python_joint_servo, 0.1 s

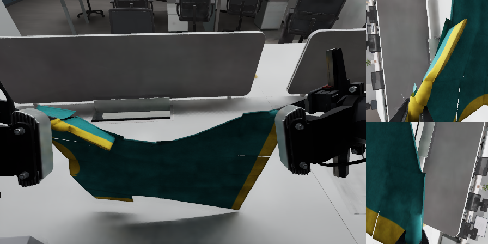R joints 55 55 98 -76 25 -75, 194 -187 414, 75 38 -53, 49 21 85, 12. L joints -48 51 94 -72 -18 74, 190 191 416, 76 -41 -51, -50 12 -86, 12. Camera -35 -5 621, 72 -4 -69, -6 -100 0
right.servo_j([0.969, 0.965, 1.706, -1.319, 0.430, -1.304])
right.gripper.move(0.012)
left.servo_j([-0.833, 0.891, 1.634, -1.250, -0.311, 1.294])
left.gripper.move(0.012)

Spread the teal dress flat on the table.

right.servo_j([0.804, 0.965, 1.657, -1.240, 0.273, -1.405])
right.gripper.move(0.000)
left.servo_j([-0.635, 0.903, 1.596, -1.189, -0.104, 1.389])
left.gripper.move(0.000)
